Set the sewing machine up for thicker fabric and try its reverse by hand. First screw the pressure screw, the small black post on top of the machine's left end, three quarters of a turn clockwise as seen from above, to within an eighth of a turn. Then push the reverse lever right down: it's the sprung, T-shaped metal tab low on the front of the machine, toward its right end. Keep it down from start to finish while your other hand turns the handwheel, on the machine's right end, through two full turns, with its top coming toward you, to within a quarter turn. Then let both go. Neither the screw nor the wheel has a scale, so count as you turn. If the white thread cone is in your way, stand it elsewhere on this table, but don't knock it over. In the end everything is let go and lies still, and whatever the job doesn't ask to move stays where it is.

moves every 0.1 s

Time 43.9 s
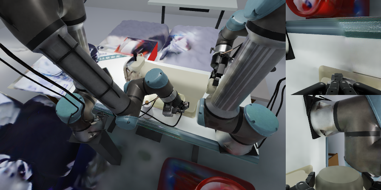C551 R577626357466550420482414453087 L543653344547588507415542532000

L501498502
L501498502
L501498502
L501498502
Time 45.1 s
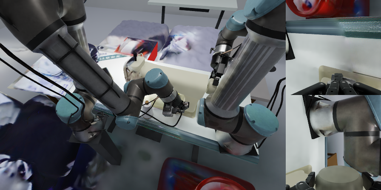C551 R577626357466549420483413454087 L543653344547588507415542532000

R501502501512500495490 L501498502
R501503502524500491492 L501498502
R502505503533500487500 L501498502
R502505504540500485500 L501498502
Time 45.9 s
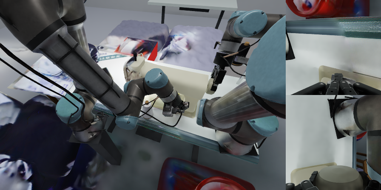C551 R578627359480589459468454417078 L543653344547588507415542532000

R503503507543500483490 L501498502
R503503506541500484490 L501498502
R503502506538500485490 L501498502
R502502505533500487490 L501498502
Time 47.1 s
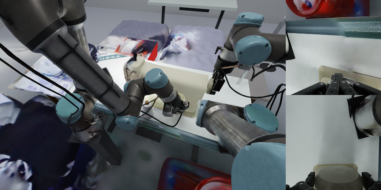C551 R578628360492599487465485408087 L543653344547588507415542532000

R497495492434500525500 L501498502
R497494493434500526500 L501498502
R498493494436500525500 L501498502
R498493495447500521500 L501498502
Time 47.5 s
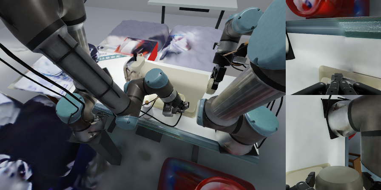C551 R577627358475579444472438426087 L543653344547588507415542532000

R499494496458500516500 L501498502
R499496498472500511486 L501498502
R499497498483500506486 L501498502
R500499500497500501486 L501498502
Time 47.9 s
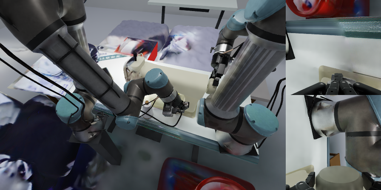C551 R577626357467552421481415451084 L543653344547588507415542532000

R500501501508500497490 L501498502
R501503502522500492492 L501498502
R501505504533500488494 L501498502
R502505505540500485494 L501498502
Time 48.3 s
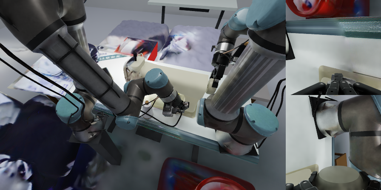C551 R577626357470564430477423440080 L543653344547588507415542532000

R502505506544500484494 L501498502
R503505506545500483490 L501498502
R503504507545500483490 L501498502
R503503507544500483490 L501498502
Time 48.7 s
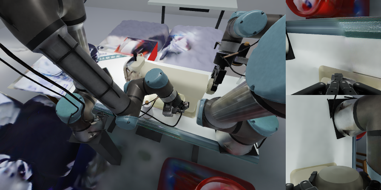C551 R578627358480589458468454417080 L543653344547588507415542532000

R503503507544500483490 L501498502
R503502507541500484490 L501498502
R503501507539500485490 L501498502
R502501506533500487490 L501498502
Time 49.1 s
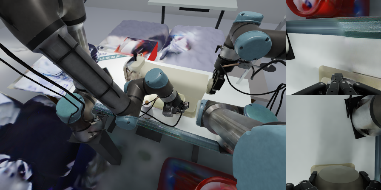C551 R578628360493599492464490407080 L543653344547588507415542532000

R502501505528500489490 L501498502
R501500503520500493514 L501498502
R501500502513500495508 L501498502
R500500500497500501508 L501498502
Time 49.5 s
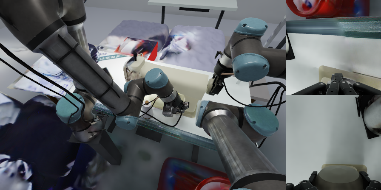C551 R579628361500600510464509407080 L543653344547588507415542532000

R499500498483500506508 L501498502
R498500495465500513507 L501498502
R497499493451500519500 L501498502
R497497492440500523500 L501498502
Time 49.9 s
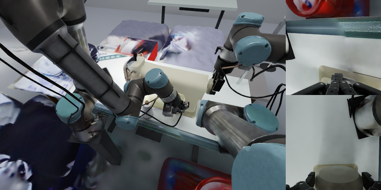C551 R578628360494600493464491407087 L543653344547588507415542532000

R497495492434500526500 L501498502
R497493493434500526500 L501498502
R498492494436500525500 L501498502
R498493495448500521500 L501498502
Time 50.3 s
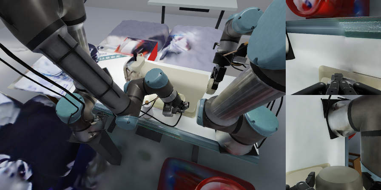C551 R577627357473574439473433430087 L543653344547588507415542532000

R498494496458500516500 L501498502
R499496497472500511500 L501498502
R499498498483500507500 L501498502
R500499499491500504500 L501498502
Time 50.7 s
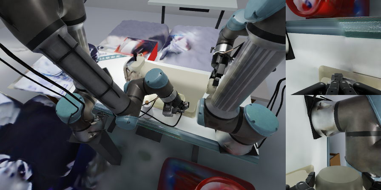C551 R577626357466552421481415452087 L543653344547588507415542532000

R500499500496500502500 L501498502
L501498502
L501498502
L501498502
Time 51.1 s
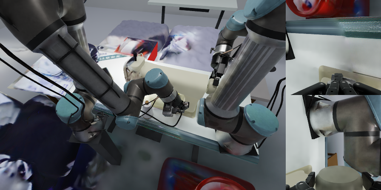C551 R577626357466550420482413454087 L543653344547588507415542532000

L501498502
L501498502
L501498502
L501498502
L501498502
L501498502
R500501500500500500486 L501498502
R500501500500500500486 L501498502
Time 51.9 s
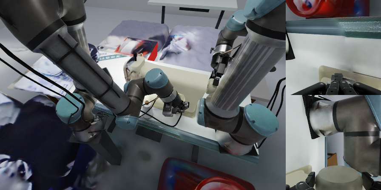C551 R577625357466549420483413454087 L543653344547588507415542532000

R500501500506500497486 L501498502
R500502500512500495490 L501498502
R501503502523500491492 L501498502
R501505503533500487494 L501498502
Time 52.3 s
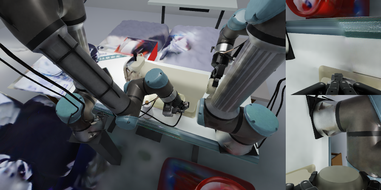C551 R577626357467555423480417448079 L543653344547588507415542532000

R502505504539500485494 L501498502
R502505505544500483494 L501498502
R502505506545500483490 L501498502
R502504506545500483490 L501498502
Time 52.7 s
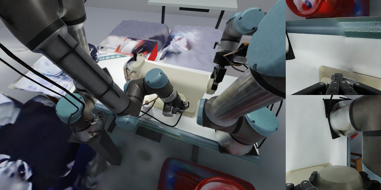C551 R578627358477584450470445422079 L543653344547588507415542532000

R503504506544500483490 L501498502
R503503507543500483490 L501498502
R503503506541500484490 L501498502
R502502506539500485490 L501498502
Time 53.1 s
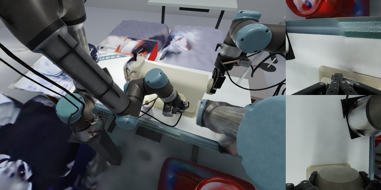C551 R578628359488597480465477409079 L543653344547588507415542532000

R502502505533500487490 L501498502
R502501504528500489490 L501498502
R501501503519500493514 L501498502
R501501502512500496508 L501498502
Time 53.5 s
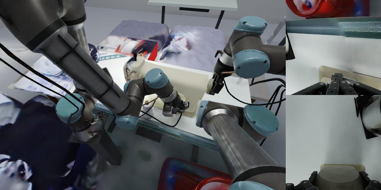C551 R579628361499600507464506407079 L543653344547588507415542532000

R500501499497500501508 L501498502
R499501497483500506508 L501498502
R498500495465500513508 L501498502
R497498493451500519500 L501498502
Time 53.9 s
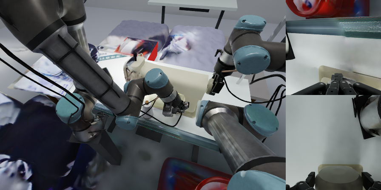C551 R578628360496600498464496407087 L543653344547588507415542532000

R497496492441500523500 L501498502
R497495492434500525500 L501498502
R497493493434500525500 L501498502
R497492494436500525500 L501498502
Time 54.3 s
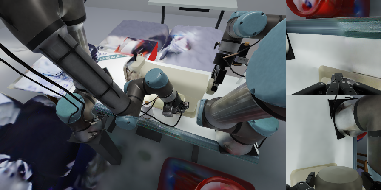C551 R577627358477583449470444422087 L543653344547588507415542532000

R498493495447500520500 L501498502
R499494496458500516500 L501498502
R499496498472500511486 L501498502
R500497499483500507486 L501498502
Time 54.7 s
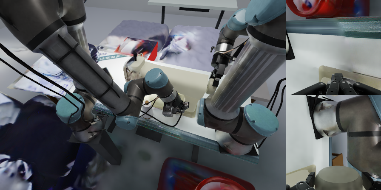C551 R577626357467555423481416449087 L543653344547588507415542532000

R500499500497500501486 L501498502
R500501501508500497490 L501498502
R501503502522500492492 L501498502
R501504504533500488494 L501498502
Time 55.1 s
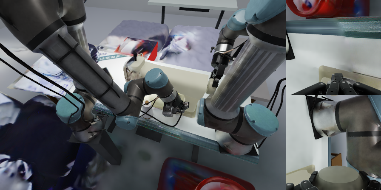C551 R577626357468558425479418446079 L543653344547588507415542532000

R502505505540500485494 L501498502
R502505506544500483494 L501498502
R503504506545500483490 L501498502
R503504507545500483490 L501498502
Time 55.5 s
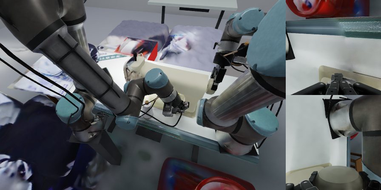C551 R578627358477584450470445422079 L543653344547588507415542532000

R503503507544500483490 L501498502
R503503507544500483490 L501498502
R503502507541500484490 L501498502
R503501507539500485490 L501498502
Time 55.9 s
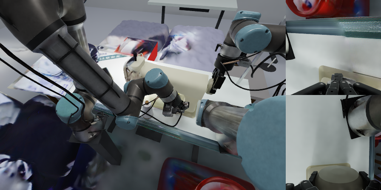C551 R578628359488597480465477409079 L543653344547588507415542532000

R502501506533500487490 L501498502
R502500505528500489490 L501498502
R501500503520500493514 L501498502
R501500502513500495508 L501498502
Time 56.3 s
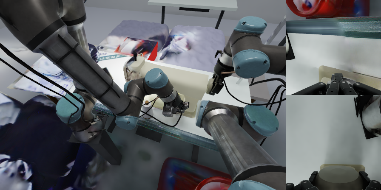C551 R579628361499600508464507407079 L543653344547588507415542532000

R500500500497500501508 L501498502
R499500497483500506508 L501498502
R498499495465500513508 L501498502
R497498493451500519500 L501498502
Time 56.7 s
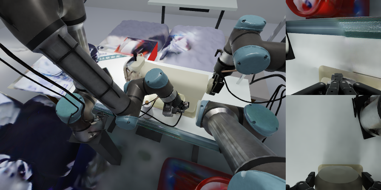C551 R578628360497600502464501407087 L543653344547588507415542532000

R497497492441500523500 L501498502
R497495492434500526500 L501498502
R497493493434500526500 L501498502
R498492494436500525500 L501498502
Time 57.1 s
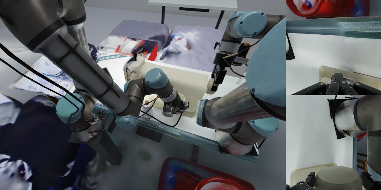C551 R578628358479587455469450419087 L543653344547588507415542532000

R498493495448500520500 L501498502
R498494496458500516500 L501498502
R499496497472500510500 L501498502
R499497498483500506500 L501498502
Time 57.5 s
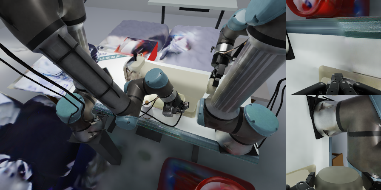C551 R577626357467555423480416449087 L543653344547588507415542532000

R500498499491500504500 L501498502
R500499500496500502500 L501498502
L501498502
L501498502
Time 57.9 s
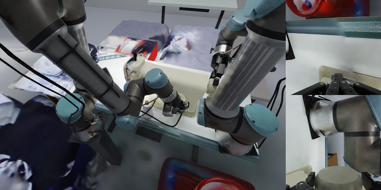C551 R577626356466550420482413454087 L543653344547588507415542532000

L501498502
L501498502
L501498502
L501498502
L501498502
L501498502
L501498502
R500500500500500500486 L501498502
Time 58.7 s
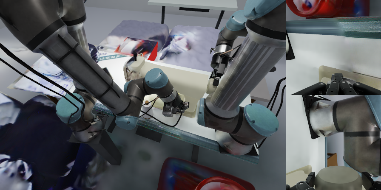C551 R577626356466549420483413454087 L543653344547588507415542532000

R500500500500500500486 L501498502
R500501500506500497486 L501498502
R500502501512500495490 L501498502
R501504502523500491492 L501498502
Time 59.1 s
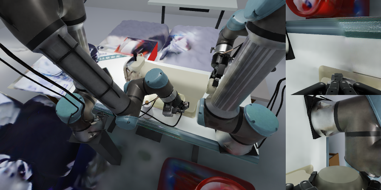C551 R577626357466552421482414452080 L543653344547588507415542532000

R501505503533500487493 L501498502
R502505504540500485493 L501498502
R502505505544500483493 L501498502
R502505506545500483490 L501498502
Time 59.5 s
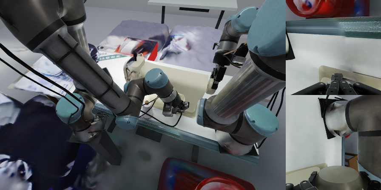C551 R577627358474578443472437427080 L543653344547588507415542532000

R502504506545500483490 L501498502
R503503506544500483490 L501498502
R503503507543500483490 L501498502
R503502506541500484490 L501498502
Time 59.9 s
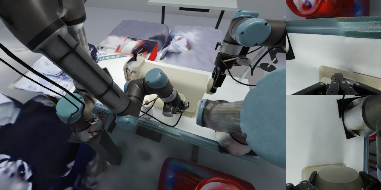C551 R578628359487596476466472410080 L543653344547588507415542532000

R502502506538500485490 L501498502
R502501505533500487490 L501498502
R502501504528500489490 L501498502
R501501503519500493514 L501498502
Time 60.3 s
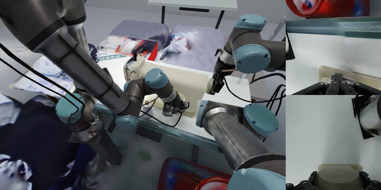C551 R578628360497600502464500407080 L543653344547588507415542532000

R501501502512500496507 L501498502
R500501499496500502507 L501498502
R499501497483500507507 L501498502
R498500494465500513507 L501498502
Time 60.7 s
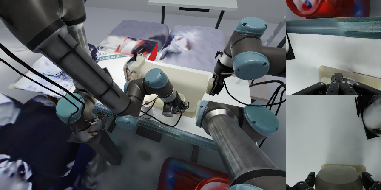C551 R579628361499600508464507407088 L543653344547588507415542532000

R497498493452500518500 L501498502
R497496492441500522500 L501498502
R497495492434500525500 L501498502
R497494493434500525500 L501498502
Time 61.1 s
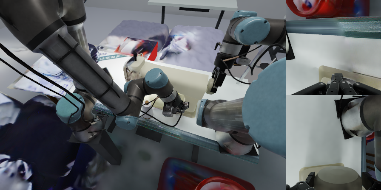C551 R578628358482590461468457415087 L543653344547588507415542532000

R497493494436500525500 L501498502
R498493495447500521500 L501498502
R498494496458500516500 L501498502
R499496498472500511486 L501498502
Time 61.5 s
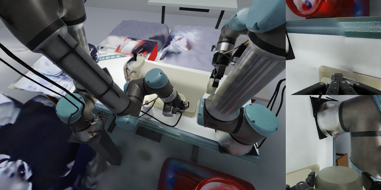C551 R577626357468559426479420445087 L543653344547588507415542532000

R499497498483500506486 L501498502
R500500500497500501486 L501498502
R500501501508500497490 L501498502
R501503502522500492492 L501498502
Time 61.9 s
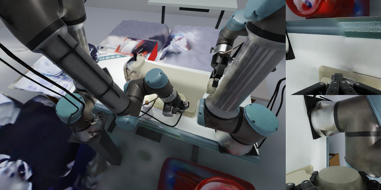C551 R577626357467554422481416450077 L543653344547588507415542532000

R501504503533500488500 L501498502
R502505505540500485500 L501498502
R502505506544500484500 L501498502
R503504506545500483490 L501498502
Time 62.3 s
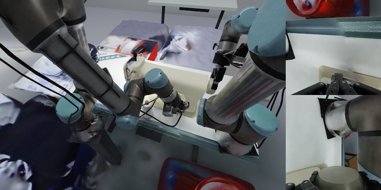C551 R577627358474578443472437427077 L543653344547588507415542532000

R503504507545500483490 L501498502
R503503507544500483490 L501498502
R503502507544500483490 L501498502
R503502507541500484490 L501498502
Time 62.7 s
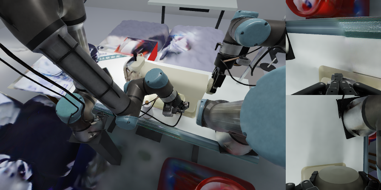C551 R578628359485595471466468412077 L543653344547588507415542532000

R503501506539500485490 L501498502
R502500505533500487490 L501498502
R502500504528500489490 L501498502
R501500503519500492514 L501498502
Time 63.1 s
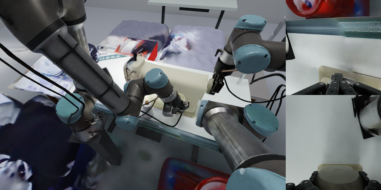C551 R578628360497600502464500407077 L543653344547588507415542532000

R501500502512500495510 L501498502
R500500499496500501510 L501498502
R499500497483500507510 L501498502
R498499495465500514510 L501498502
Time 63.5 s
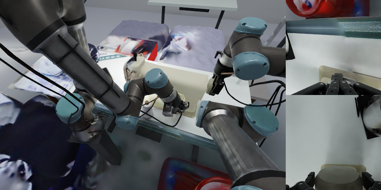C551 R579628360498600505464504407087 L543653344547588507415542532000

R497498493451500519500 L501498502
R497497492441500523500 L501498502
R497495492434500525500 L501498502
R497494493435500525500 L501498502
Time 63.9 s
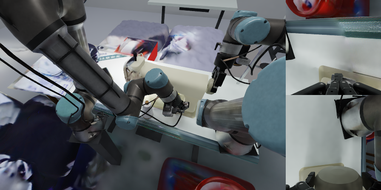C551 R578628358484593468467464413087 L543653344547588507415542532000

R497493494436500525500 L501498502
R498493495448500520500 L501498502
R498494496458500516500 L501498502
R499496497472500511500 L501498502
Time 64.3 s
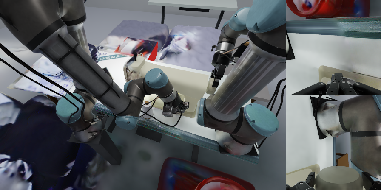C551 R577626357468560426479420444087 L543653344547588507415542532000

R499497498483500507500 L501498502
R500498499491500504500 L501498502
R500499499495500502500 L501498502
L501498502
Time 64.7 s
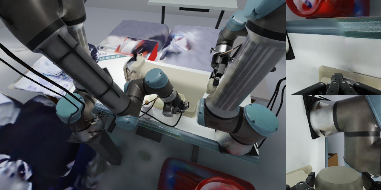C551 R577626356466550420482413453087 L543653344547588507415542532000

L501498502
L501498502
L501498502
L501498502
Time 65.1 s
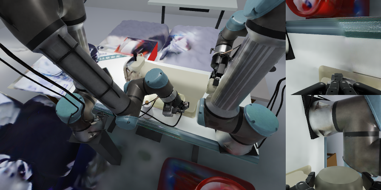C551 R577626356466549420483413455087 L543653344547588507415542532000

L501498502
L501498502
L501498502
L501498502
R500500501501500500486 L501498502
R500500502501500500486 L501498502
R500501502507500497486 L501498502
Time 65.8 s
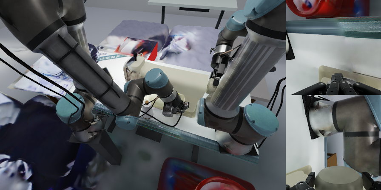C551 R577626356466549420483413454084 L543653344547588507415542532000

R500502503513500495490 L501498502
R501504503524500491492 L501498502
R501505504533500487493 L501498502
R501505505540500485493 L501498502
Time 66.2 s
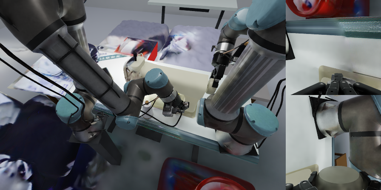C551 R577626357470564429477423440080 L543653344547588507415542532000

R502505506544500483493 L501498502
R502505507545500483490 L501498502
R502504507545500483490 L501498502
R502504508544500483490 L501498502
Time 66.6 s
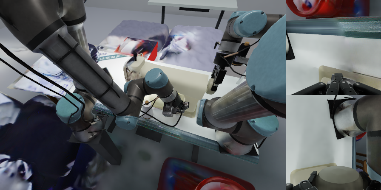C551 R578627358479586454469450419081 L543653344547588507415542532000

R502503508544500484490 L501498502
R502502508541500485490 L501498502
R502502507539500486490 L501498502
R502501506533500488490 L501498502
